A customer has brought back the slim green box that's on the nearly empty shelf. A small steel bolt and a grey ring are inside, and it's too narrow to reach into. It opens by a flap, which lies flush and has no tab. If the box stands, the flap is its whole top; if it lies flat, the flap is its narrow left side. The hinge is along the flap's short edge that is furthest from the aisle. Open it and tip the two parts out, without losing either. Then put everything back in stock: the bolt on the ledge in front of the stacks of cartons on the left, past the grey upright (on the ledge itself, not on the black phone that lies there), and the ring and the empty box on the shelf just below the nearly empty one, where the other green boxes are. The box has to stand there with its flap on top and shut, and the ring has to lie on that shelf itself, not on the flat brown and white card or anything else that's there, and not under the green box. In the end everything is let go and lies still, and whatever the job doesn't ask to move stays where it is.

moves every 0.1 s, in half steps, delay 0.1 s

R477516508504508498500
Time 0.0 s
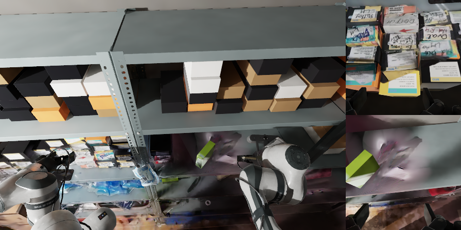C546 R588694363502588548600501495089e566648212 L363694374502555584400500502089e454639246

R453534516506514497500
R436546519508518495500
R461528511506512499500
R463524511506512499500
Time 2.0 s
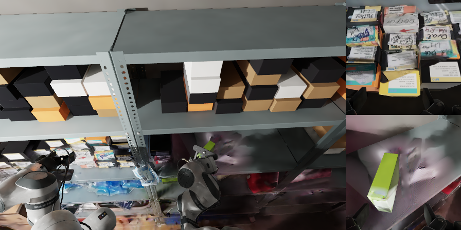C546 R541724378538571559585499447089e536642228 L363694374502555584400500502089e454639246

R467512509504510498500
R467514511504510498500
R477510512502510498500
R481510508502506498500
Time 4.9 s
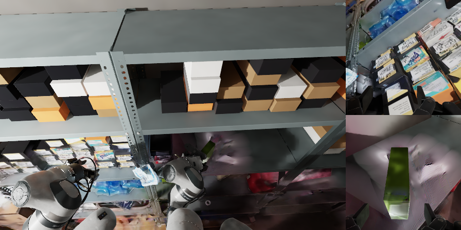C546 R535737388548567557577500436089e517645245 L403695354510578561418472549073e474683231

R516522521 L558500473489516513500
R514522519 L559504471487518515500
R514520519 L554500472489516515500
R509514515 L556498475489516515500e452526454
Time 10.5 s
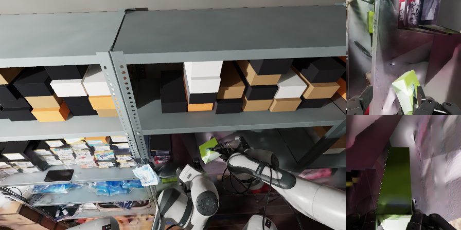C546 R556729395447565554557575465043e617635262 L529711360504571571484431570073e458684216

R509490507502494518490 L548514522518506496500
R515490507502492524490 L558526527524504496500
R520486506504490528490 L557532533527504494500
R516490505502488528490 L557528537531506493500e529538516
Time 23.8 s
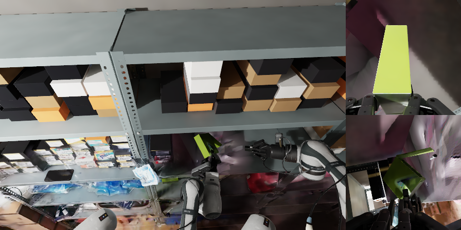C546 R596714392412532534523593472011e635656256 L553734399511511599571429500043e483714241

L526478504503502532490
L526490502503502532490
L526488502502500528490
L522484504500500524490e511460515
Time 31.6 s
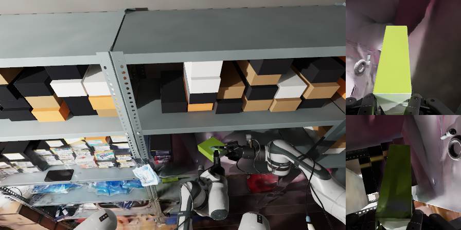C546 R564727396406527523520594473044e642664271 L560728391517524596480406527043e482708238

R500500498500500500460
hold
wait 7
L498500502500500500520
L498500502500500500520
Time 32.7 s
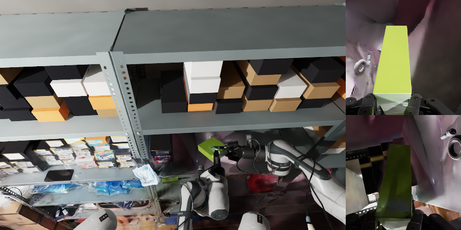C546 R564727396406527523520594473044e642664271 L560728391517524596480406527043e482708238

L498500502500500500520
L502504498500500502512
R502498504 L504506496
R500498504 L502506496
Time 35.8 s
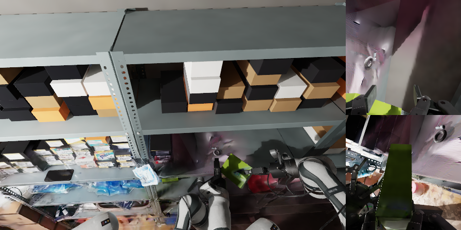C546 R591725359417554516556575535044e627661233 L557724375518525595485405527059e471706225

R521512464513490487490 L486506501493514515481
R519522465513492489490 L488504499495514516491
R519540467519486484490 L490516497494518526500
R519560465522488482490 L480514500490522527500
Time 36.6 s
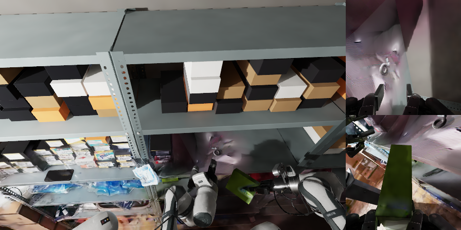C546 R599740347426565518561553559043e621666222 L551726375529540587520409536040e471670233

R502574494513492489490 L488508499493514517500
R500574496513494491490 L486504503493514517500
R502570502511494491490 L490508497495514518500
R498574502511492491490 L488508495495514518500
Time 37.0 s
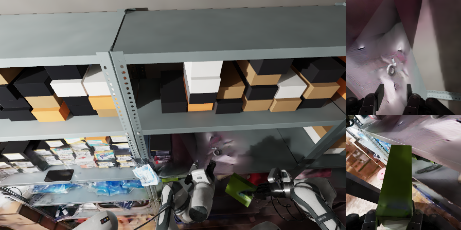C546 R599754346430568520561543567043e622669222 L549728375532548582536414536040e469659239

R498552504506494495490 L492504499497510512500
R500552500507496493490 L492502499495510512500
R504560498509494491490 L490508499495512516500
R500578498511494491490 L486508499493514517500
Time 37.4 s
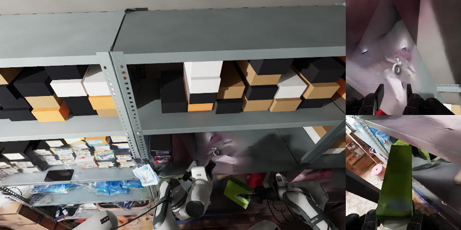C546 R599766347432570522560535572043e626671224 L547729374533553578548419535040e467651244

R498554502508496495490 L492504501495510512500
R500550504509496493490 L492504499497508512500
R502558500511494491490 L490508497497512516500
R500578500511494491490 L488508497493514517500
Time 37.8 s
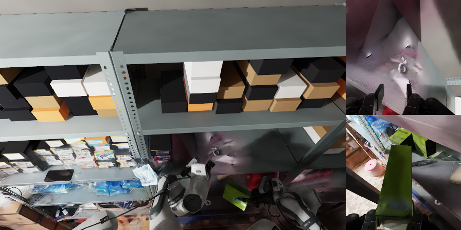C546 R599778347435572524559527576043e629674226 L545730375533559574559426533040e464644250

R500554502506496495490 L490502499493510511500
R502550504507494493490e517532507 L492502499495508512500
R502558502511492491490e515536507 L490508495497512516500
R498576502513494491490 L488508495495514518500
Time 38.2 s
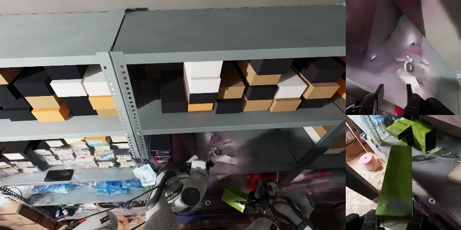C546 R599790347438574525556519580043e633679229 L543731375532565569569434530040e460639254

R500552502508498495490 L490502501495510512500
R501546508507498493490 L490504499495510514500
R497554514509496493490 L490508495495514518500
R493570515511496493490 L488506497493514517500
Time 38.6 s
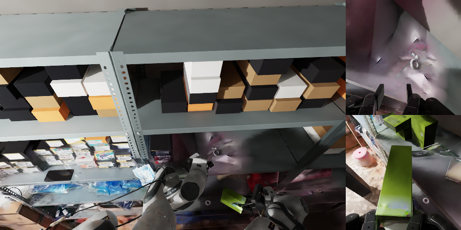C546 R599802348441575529555511583043e637687232 L540733374530570565578443525040e457635259

R490566529510500495490 L488504499492516519500
R491558535510502495490 L486508499494516522500
R487546531508502497490 L490506495495514518500
R487542541506506499490 L488506497495514518500
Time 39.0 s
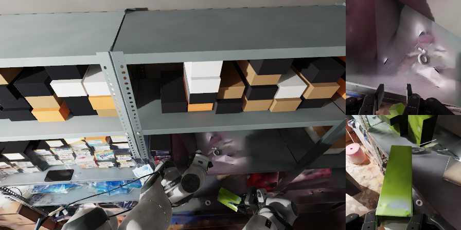C546 R596815354443574534555504584043e641698238 L537734375526577559588456518040e453631264

R486534551506508499490 L486506497492514519500
R482534553508506499490 L488504499492514519500
R479530556506508500490 L490504497493514517500
R483522559504512502490 L490506497495514518500
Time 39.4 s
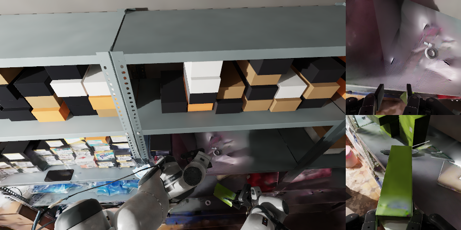C546 R592823364444573540559500581043e645708247 L535735374521582553595469510040e450628268

R479518564504512504490e518522576 L490506499495514518500
R486514543504508502490e517502566 L494502500495508512500
R488514543504506500490 L494504498495508512500
R486510551504510502490 L490506497495512516500
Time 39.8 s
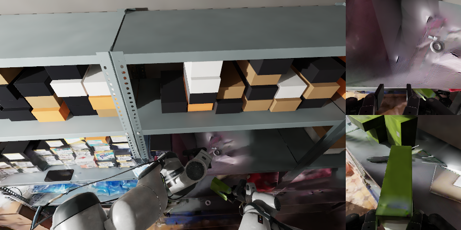C546 R588827376445570546565501576043e648714261 L532736374515586549598481502040e448626272

R479514560506512504490 L490506497495514518500
R482516547504508502490e504510573 L494504500495510512500
R489520531e504498571 L494504500495508510500
R494520522500502498490 L494506498495510512500
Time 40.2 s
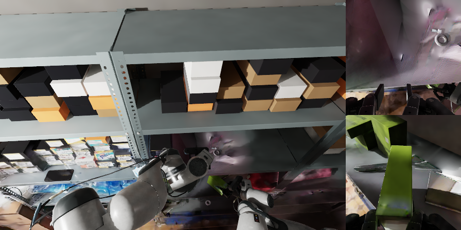C546 R584830385446567551569501572043e648719271 L530737375510588545599491496040e447626274

R490522521502504500490 L496504498495508512500
R493520515 L496502498497506508500
R495514512 L498502496498506506500
R499508512e498498528 L498502498498506506500
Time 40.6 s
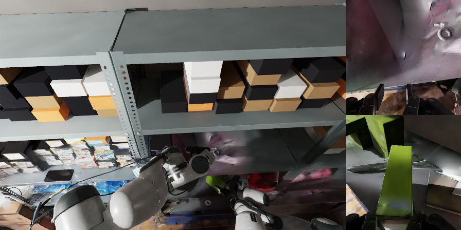C546 R582835389447567552570501571043e648720280 L529738374506590543600497491040e447626276

R497504512e499492532 L498502498496504506500
R497508508
R502508502 L502502496
R506508499
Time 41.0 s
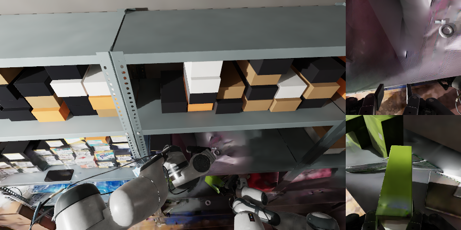C546 R581837391447567551570501571043e647721284 L528738374505591542599500489040e447625277

R504508498
R504508498
R504506498
R504504498e501494508
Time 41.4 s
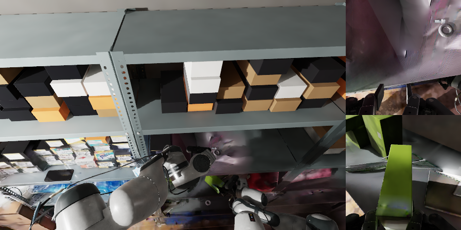C546 R581838391447567552571501571043e647722283 L529738374505591542599500488040e447625277

R504504498e501494508
R504504498
R504504496
R504504496
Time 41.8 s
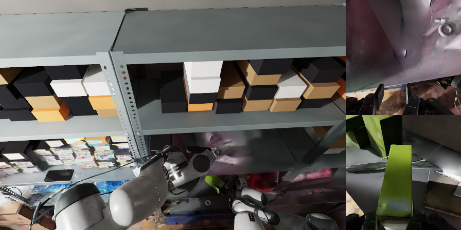C546 R581838391447567552571501571043e647722284 L529738374505591542599500488040e447625277

R504504496
R504504496500500500530
R504502496500502500530
R504502496500502500530e500500500
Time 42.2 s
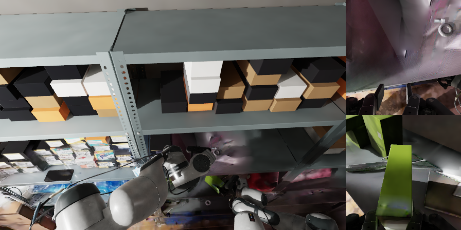C546 R581839391447567552570501571047e647722284 L529738374505591541599500488040e447625277

R500496502502500500522
R496494504500498500513
hold
hold
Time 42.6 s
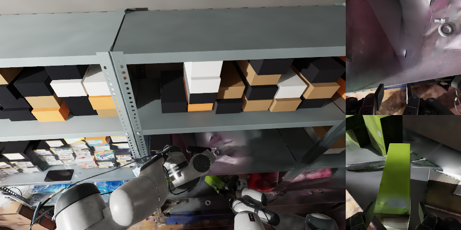C546 R582839391447567552570500571074e647722284 L529738374505591541599500488040e447625277

hold
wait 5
R515492483
R531486468
R542478457
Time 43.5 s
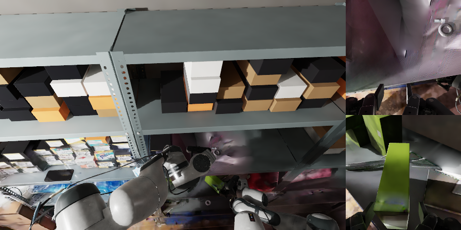C546 R583838389448567552571500571074e647721281 L529738374505591541599500488040e447625277

R538474459
R533476463
R535480465e500474448
R528452454494500496500e511418483
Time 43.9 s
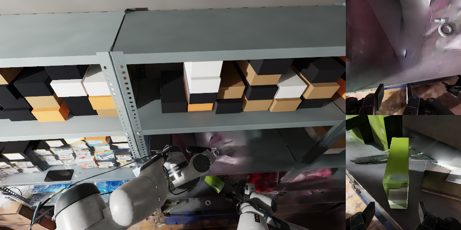C546 R592834381448567552571500571074e648716267 L529738374505591541599500488040e447625277

R517426441489500489500
R509408435485500485500
R513416437485500485500
R513422437487500487500e476366496
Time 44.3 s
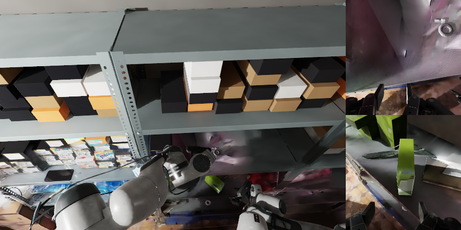C546 R596819369453575547571500571074e649691267 L529738374505591541599500488040e447625277

R514422431487500489500e463376467
R506404456493500493500
R495388486
R490382501
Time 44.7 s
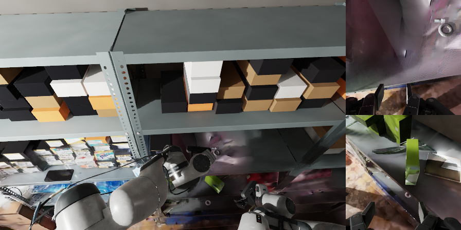C546 R598801359459581542571500570074e641666262 L529738374505591541599500488040e447625277

R496386496498498500500
R497386494
R494384496498496498500
R496384498
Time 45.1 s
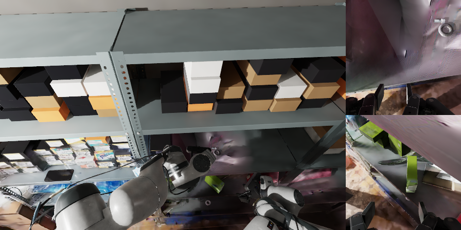C546 R597777359459582541570500571074e629656241 L529738374505591541599500488040e447625277

R494384500498498498500e436518400
R491400509e463526433
R486416523
R478444544496498500500
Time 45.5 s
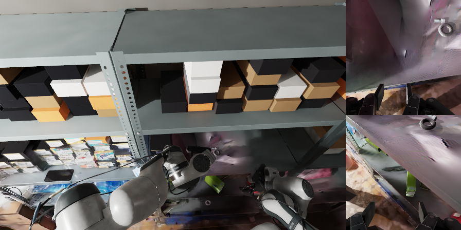C546 R595756360459582540569499572074e618657226 L529738374505591541599500488040e447625277

R477460556
R486478543
R486492543500500498500
R484502549
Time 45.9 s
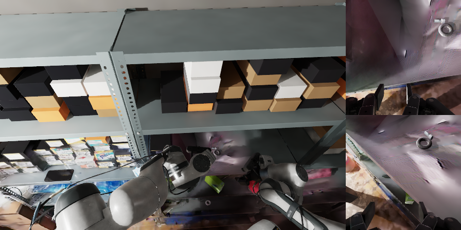C546 R590749370459583538568501573074e623654235 L529738374505591541599500488040e447625277

R474504566498500498500
R474506574
R478508568498500498500e528488593
R479512562e523494584
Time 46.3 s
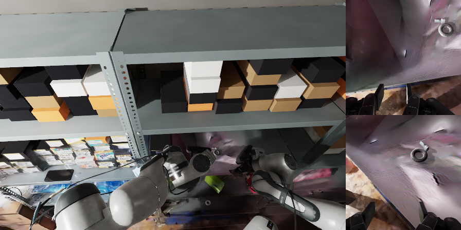C546 R584749382460584537568501573074e628649251 L529738374505591541599500488040e447625277

R488508543
R490506547
R484506553500500498500
R474510566
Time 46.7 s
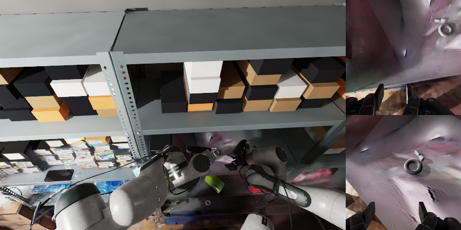C546 R579751392460584537568500573074e631648265 L529738374505591541599500488040e447625277

R482508551
R491506537
R496504530500500498500
R491504533
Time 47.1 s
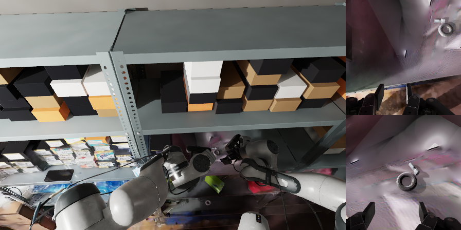C546 R575753402460584536567500574074e630646279 L529738374505591541599500488040e447625277

R491502531
R496504522
R499504516
R497502516
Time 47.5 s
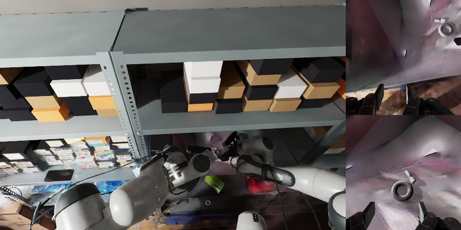C546 R573754407461585536567500574074e630646285 L529738374505591541599500488040e447625277

R499500516
R501502516
R499502516
R499500512
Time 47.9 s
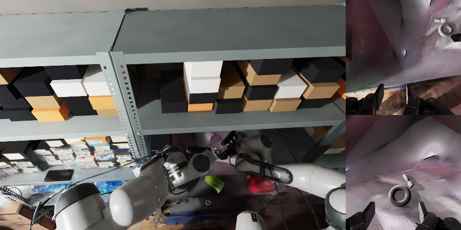C546 R572754410461585536567500574074e629647288 L529738374505591541599500488040e447625277

R502500504
R506500500
R504500500
R504498500
R504498500
R504498500
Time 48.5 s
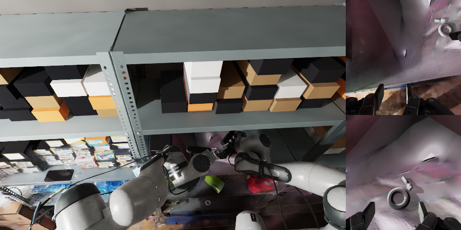C546 R571754411461585536567500574074e629647289 L529738374505591541599500488040e447625277

hold
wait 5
R491512507498508500500
R483524517498518500500
R474534524500524498500
